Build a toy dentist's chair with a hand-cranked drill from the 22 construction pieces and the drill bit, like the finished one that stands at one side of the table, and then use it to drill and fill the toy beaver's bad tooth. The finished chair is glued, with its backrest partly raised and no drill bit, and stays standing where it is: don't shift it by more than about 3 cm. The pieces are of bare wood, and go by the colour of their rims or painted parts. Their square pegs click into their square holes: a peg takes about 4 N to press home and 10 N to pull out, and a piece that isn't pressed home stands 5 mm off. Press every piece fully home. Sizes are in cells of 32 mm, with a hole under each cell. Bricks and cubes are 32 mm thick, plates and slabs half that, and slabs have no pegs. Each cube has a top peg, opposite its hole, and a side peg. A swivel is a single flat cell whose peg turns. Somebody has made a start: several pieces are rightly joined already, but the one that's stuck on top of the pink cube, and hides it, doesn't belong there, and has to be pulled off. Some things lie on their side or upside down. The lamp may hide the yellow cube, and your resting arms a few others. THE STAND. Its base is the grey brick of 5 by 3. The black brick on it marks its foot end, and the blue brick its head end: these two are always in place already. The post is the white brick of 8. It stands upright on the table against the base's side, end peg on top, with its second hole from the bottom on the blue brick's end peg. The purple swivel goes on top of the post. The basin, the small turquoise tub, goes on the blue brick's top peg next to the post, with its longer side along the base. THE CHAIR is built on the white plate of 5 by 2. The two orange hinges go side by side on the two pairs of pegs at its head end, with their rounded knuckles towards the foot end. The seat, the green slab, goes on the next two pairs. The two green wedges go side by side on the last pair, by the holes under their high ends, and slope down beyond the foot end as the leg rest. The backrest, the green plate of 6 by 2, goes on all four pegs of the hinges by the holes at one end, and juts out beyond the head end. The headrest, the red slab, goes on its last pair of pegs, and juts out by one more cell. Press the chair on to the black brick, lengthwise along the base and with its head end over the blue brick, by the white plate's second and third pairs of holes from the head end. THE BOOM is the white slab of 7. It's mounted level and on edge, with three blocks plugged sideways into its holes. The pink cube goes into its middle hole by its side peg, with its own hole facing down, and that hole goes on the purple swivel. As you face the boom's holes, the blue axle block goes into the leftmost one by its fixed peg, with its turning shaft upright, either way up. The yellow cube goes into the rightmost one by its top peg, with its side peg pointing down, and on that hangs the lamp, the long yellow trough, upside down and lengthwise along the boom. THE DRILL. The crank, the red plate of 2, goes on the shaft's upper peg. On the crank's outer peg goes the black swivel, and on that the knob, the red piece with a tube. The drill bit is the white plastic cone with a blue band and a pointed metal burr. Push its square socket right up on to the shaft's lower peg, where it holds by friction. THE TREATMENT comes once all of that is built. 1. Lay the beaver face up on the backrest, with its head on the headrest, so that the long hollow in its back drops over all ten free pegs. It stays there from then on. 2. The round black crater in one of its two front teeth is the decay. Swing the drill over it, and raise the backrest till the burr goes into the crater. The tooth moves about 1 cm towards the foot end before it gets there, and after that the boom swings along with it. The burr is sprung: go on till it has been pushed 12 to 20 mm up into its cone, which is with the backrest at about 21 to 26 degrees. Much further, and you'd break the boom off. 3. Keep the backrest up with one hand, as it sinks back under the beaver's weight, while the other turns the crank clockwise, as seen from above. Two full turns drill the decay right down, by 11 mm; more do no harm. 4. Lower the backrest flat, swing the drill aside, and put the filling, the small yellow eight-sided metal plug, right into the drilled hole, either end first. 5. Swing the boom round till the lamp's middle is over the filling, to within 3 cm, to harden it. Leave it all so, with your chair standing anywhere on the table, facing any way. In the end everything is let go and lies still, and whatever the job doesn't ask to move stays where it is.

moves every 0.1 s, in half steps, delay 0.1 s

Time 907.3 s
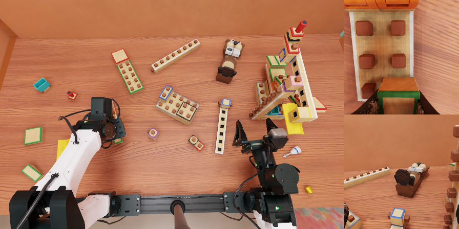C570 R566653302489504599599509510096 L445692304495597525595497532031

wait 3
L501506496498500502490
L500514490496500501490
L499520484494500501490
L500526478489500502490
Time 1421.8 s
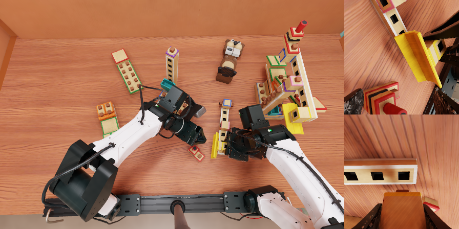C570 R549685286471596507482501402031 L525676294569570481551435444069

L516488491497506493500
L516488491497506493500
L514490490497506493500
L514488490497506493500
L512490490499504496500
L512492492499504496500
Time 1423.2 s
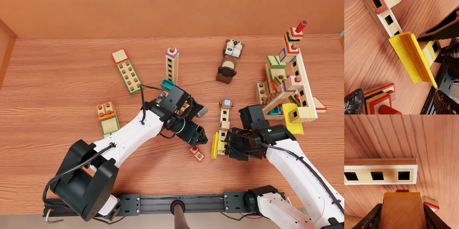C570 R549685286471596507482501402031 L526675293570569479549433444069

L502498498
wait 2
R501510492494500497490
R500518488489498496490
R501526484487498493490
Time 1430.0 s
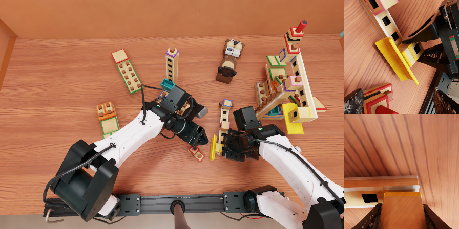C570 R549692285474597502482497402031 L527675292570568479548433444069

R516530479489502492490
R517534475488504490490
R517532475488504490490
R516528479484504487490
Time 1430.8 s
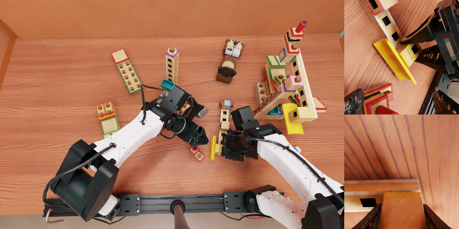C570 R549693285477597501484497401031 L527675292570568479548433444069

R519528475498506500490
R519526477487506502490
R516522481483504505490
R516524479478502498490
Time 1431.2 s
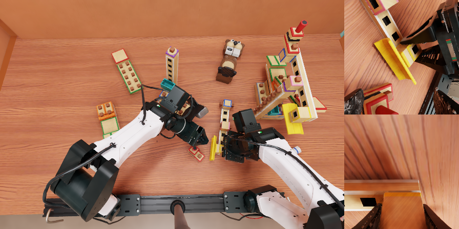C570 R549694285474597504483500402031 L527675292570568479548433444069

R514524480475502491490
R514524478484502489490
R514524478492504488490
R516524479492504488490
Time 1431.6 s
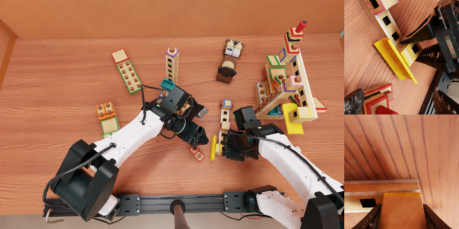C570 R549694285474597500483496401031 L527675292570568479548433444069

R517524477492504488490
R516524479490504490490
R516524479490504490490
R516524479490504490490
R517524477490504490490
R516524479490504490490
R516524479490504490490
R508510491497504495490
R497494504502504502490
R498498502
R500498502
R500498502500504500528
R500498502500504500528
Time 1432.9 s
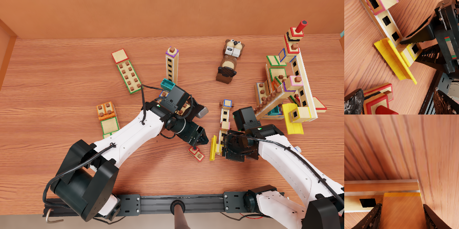C570 R549694285474597501483497401033 L527675292570568479548433444069

R500498502500504500522
hold
hold
hold
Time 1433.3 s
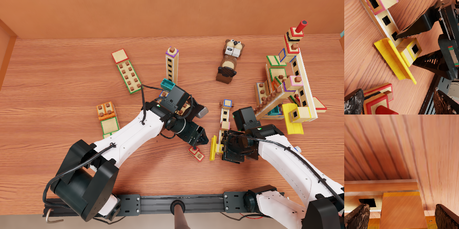C570 R549694285474597501483497402057 L527675292570568479548433444069

hold
hold
hold
hold
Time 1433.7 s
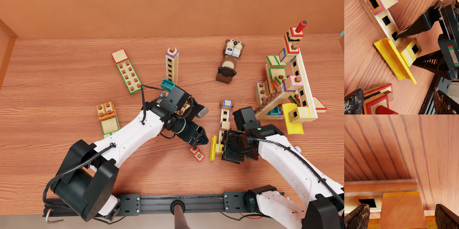C570 R549694285474597501482496402057 L527675292570568479548433444069

R500494502 L493494503502498500500
R502490502 L486490508506496501500
R506474503 L464476520514488503500
R509458506 L442462530524480504500
R507456516506500501500 L440464527524480504500
R509450536510498502500 L428470525523478508500
R514446543508500501500 L419482521522474512500
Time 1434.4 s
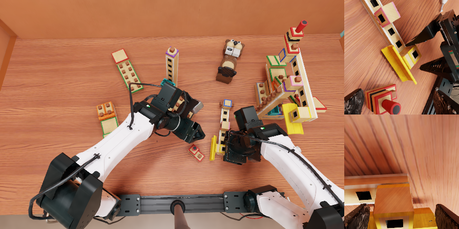C570 R550690284475597499481494402057 L522668296572568490551438440069

R514448547510498502500 L417486521520474514500
R515454560508498501500 L413482518524472515500
R517460572506496501500 L407484517526472515500
R517464572506496501500 L414492512521474516500
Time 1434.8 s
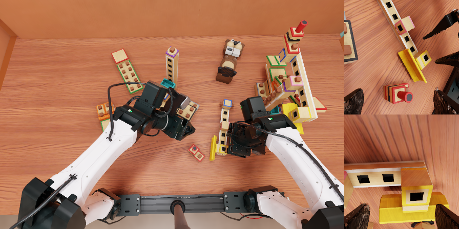C570 R551682291475597502481496402057 L512662300571570508560446440069

R518470568506496501494 L410492512521472516500
R520472565506496499494 L405494509523470519500
R518478558506496501500 L411500506519472518500
R515484550504496501500 L412496504521470518500
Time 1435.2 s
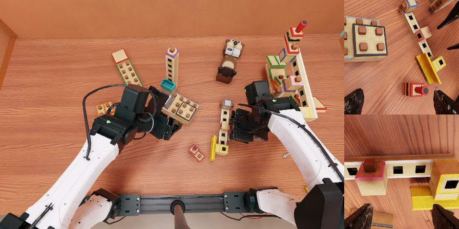C570 R554679301475597503481498402052 L501657303566571526570456443069

R515492541 L404502502521468518500
R512494535 L415506498517472517500
R509500526504498501500 L411504498517470519500
R506506522 L406508493517466519500
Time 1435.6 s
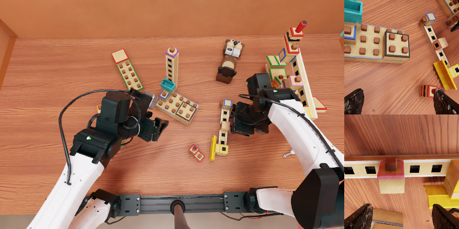C570 R555678306475597503482498402052 L490652304558569543579466448069

R505506517 L416512492515470519500
R506506513 L412510490517468519500
R506506509 L405514488516464521500
R505506507 L419518489511468518500
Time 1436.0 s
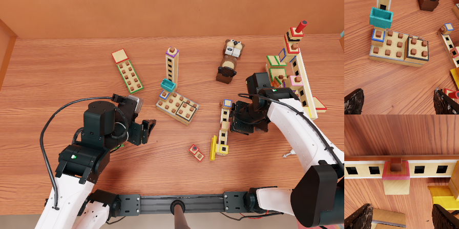C570 R555679307475597504482499402052 L478649303547566559587475457069

R505504507 L417516486513466519500
R506504503 L410518481512464521500
R506504503 L422524483509468518500
R506504503 L426518484511468518500
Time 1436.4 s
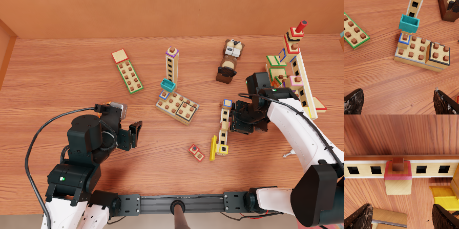C570 R555679308475597504482500402052 L468647301534561572594484469069

R506504503 L428522482507470518500
R506504503 L428524482507468518500
R506504503 L442524485503476515500
R506502503 L450528485502478513500
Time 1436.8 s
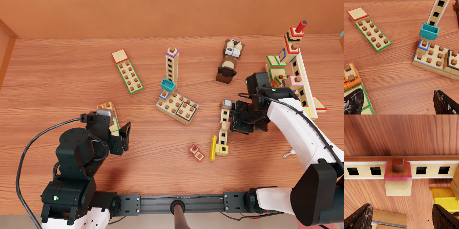C570 R555680308475597504483499402052 L460645298522556580597490480069

L454528485500478512500
L456526486500480512500
L457526488500480512500
L459528488500482510500
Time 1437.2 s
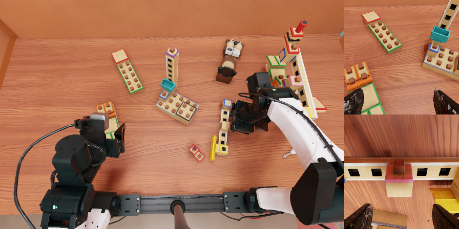C570 R555680308475597504483500401052 L456645297515553583599493486069

L462528487498482510500
L464526487498484510500
L464526487498484510500
L469528490496486509500
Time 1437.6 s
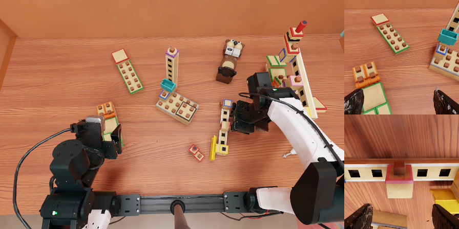C570 R555680308475597504483499401052 L453645296510551585599495491069

L475528491495488507500
L479528494495490507500
L481528494495492507500
L481528494495492507500
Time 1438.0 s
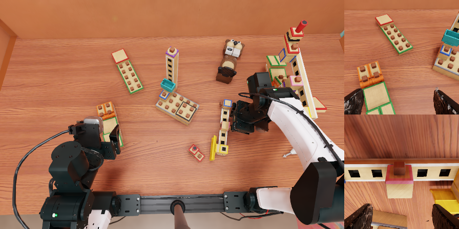C570 R555680308475597504483499401052 L451645296508551586600496493069

L481528494495492507500
L481528494495492505500
L481528494495492505500
L483526493495492505500
L485526493495492505500
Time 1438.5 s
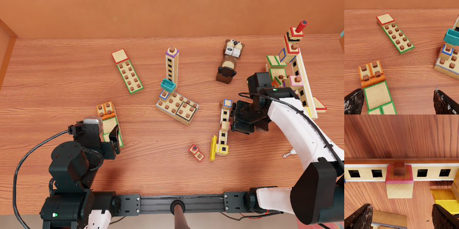C570 R555680308475597504483499401052 L451645296507551586600497493069

L485524493495492505500
L485526495495492505500
L485526495495492505500
L485526493495492505500
L485526493495492505500
L485526493495494505500
L487526493495494505500
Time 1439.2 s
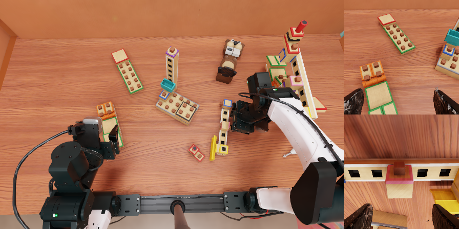C570 R555680308475597504483499401052 L450645296506551586600497494069

L487526493495494505500
L487526493495494505500
L487526493495494505500
L487526493495494505500
L487526493495494505500
L487526493495494505500
L487526493493494505500
L489520496495494503500
L490512498
L492510499
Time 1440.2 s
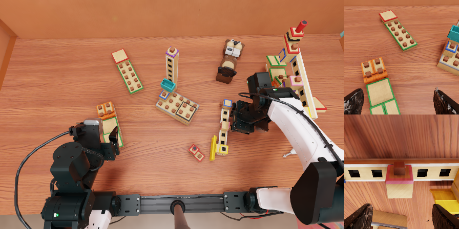C570 R555680308475597504483499401052 L450647295505552585600498495069

L494508499
L494508499
R492524499 L494508499
R487542495 L494506499
R485550483 L492506499
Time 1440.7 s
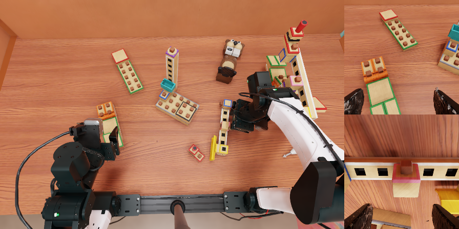C570 R555680310475596508483503402052 L450648295505553585600498495069

R485554471488500500500 L492506499
R482548474490500498500 L494506499
R484542475490500498500 L494506499
R486538477490500498500 L494506499
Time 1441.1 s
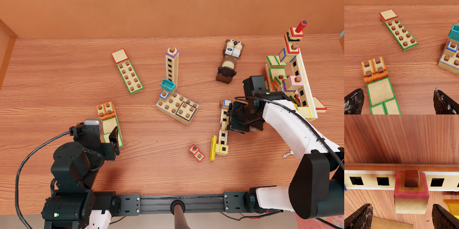C570 R554687311475596508483503402052 L450648295505553585600498496069

R489534482492500499500 L494506499
R489532482494500499500 L494506499
R490532480492500499500 L494506499
R490528476492500499500 L494504499
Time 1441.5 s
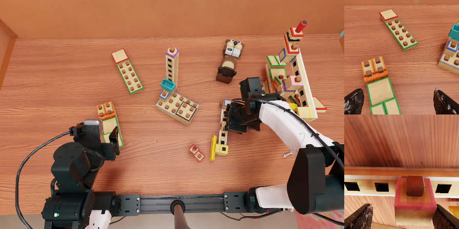C570 R553690311474596508483504402052 L450648295505553585600498496069

R492526480492502499500 L494504499
R491524484494502499500 L494504499
R490522486 L494504499
R493520482 L494504499
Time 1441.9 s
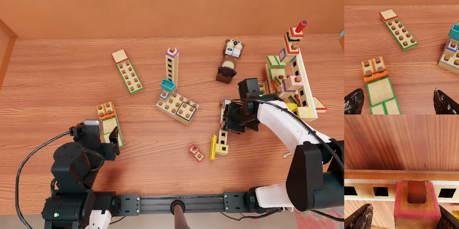C570 R552692312474596509483504402052 L450648295505553585600498496069

R493516480494500499500 L496504499
R494514478 L498504500
R494514478 L498502500
R494514478494500499500
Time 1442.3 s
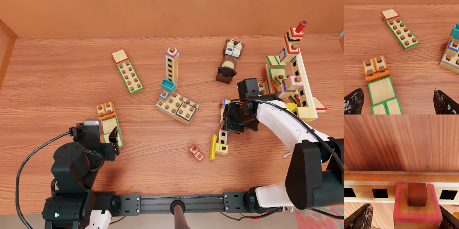C570 R552693312474596509482504402052 L449648295504553585600498496069

R494512478494500499500
R494512478494500499500
R495510483
R497508485
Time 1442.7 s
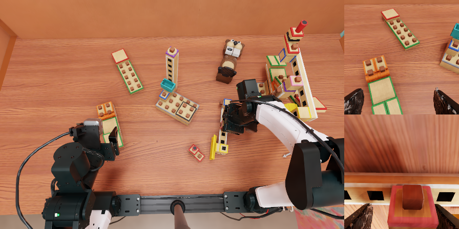C570 R552693312474596508482504402052 L449648295504553585600499497069

R497508485
R497508485
R497508485
R497508485
R498504489
R499502494
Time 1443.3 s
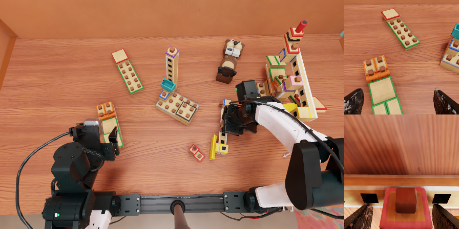C570 R552694310474596507482502402052 L449648295503553585600499497069

hold
hold
hold
R500498498500500500460
R500498500500500500460
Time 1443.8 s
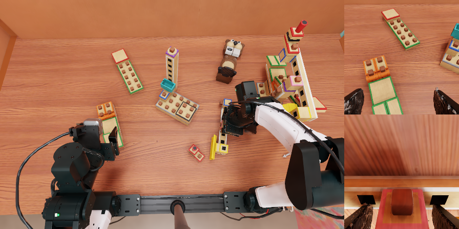C570 R551694310474596506482502402042 L449648295503553585600499497069

R500498500500500500470
R500498500500500500470
R500498500500500500470
hold
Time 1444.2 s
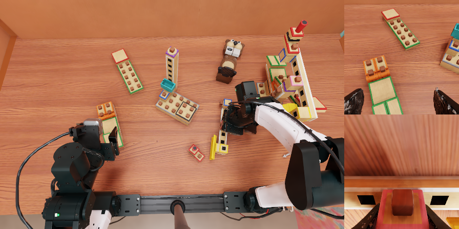C570 R552694310475597506482502402031 L449648295503553585600499497069

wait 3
R497488504502500500490
R496478509506500503490
R494464511507496503490
R492448511509494504490
R487434516517484507490
R481426525526474511490
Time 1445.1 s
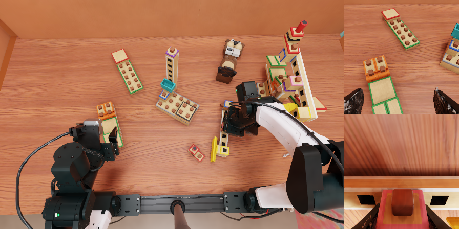C570 R552692308475597504483500402031 L449648295503553585600499497069

R474426521532462512490
R468430516536456515490
R465430512536452517490
R466432506536448517490
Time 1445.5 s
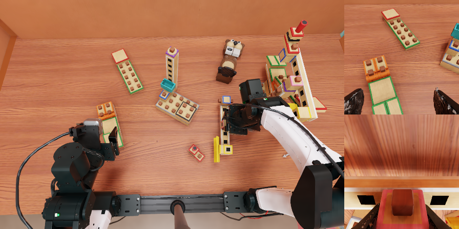C570 R550684308471595511497511401031 L449648295503553585600499497069

R465436500536448515490
R466436498538448515490
R465438493538448515490
R466444487536448513490
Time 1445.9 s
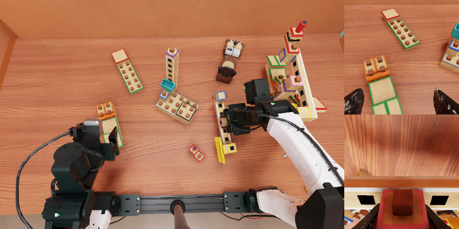C570 R546675308462591519518527406031 L449648295503553585600499497069

R467448482534448513490
R468450478535448511490
R470450478537448511490
R470450478539448511490
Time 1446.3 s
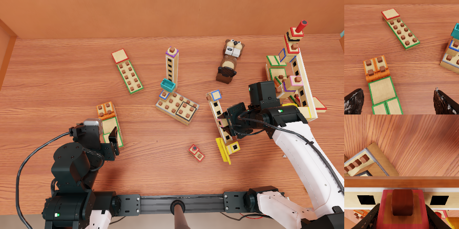C570 R543668306455586524537543417031 L449648295503553585600499497069

R470450476539450509490
R470450474539450509490
R471450472539450507490
R469450472541450508490
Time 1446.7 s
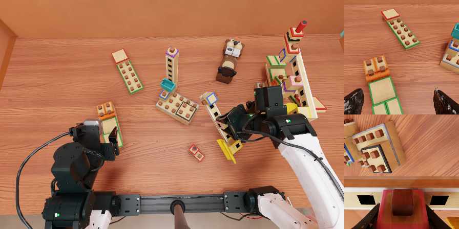C570 R540661302447580528552557436031 L449648295503553585600499497069

R469452472541450508490
R471454470541452508490
R471454468541452508490
R472454466543452508490
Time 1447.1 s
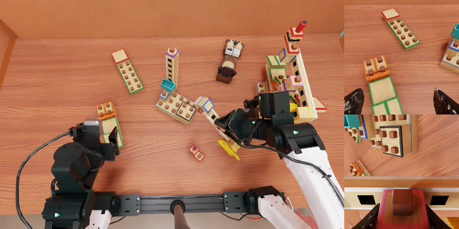C570 R538655298441574531562567460031 L449648295503553585600499497069

R473456472544454504490
R475458479546458503490
R480464508545468496490
R485466536549478491490
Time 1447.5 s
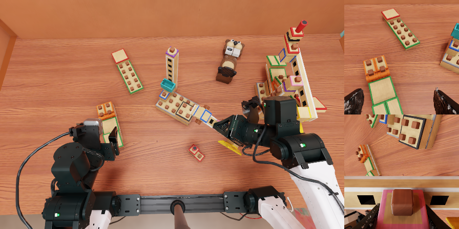C570 R535650295435568534568572486031 L449648295503553585600499497069

R491470561545492486490
R498474577542504483490
R501482561531506486490
R504478564529512487490
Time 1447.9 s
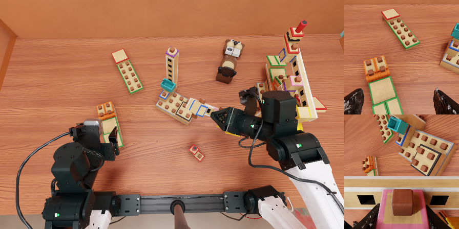C570 R534646304438562547573569505031 L449648295503553585600499497069

R502468574535516488490
R502470564529514489490
R505468562526518491490
R503456572532522494490
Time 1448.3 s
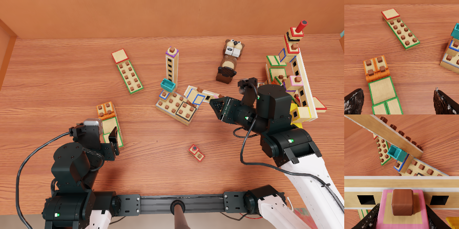C570 R534643314445558560577563510031 L449648295503553585600499497069

R501452561529518495490
R504454554527518497490
R503448551529518499490
R501442551528518501490
